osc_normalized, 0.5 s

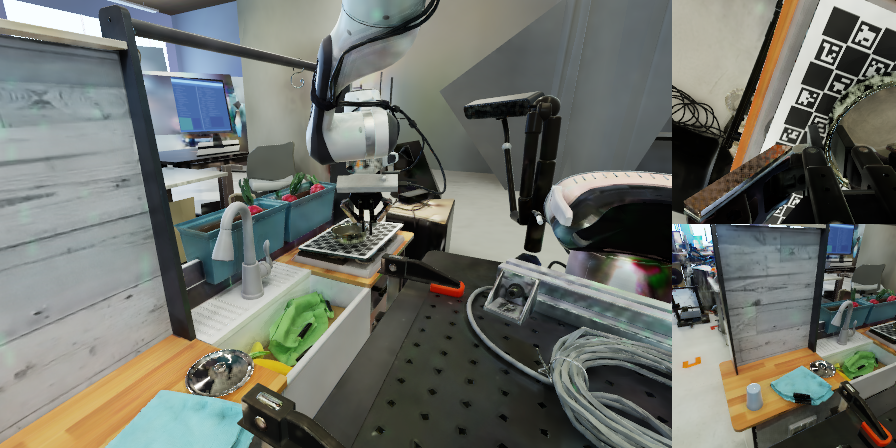R 555 -488 86, 1 -18 -98, 92 38 -6, 11. Camera 220 266 373, 47 -83 -31, -87 -50 0

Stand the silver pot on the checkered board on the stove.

[-0.005, 0.000, -0.035, 0.000, 0.000, 0.000, 1.00]
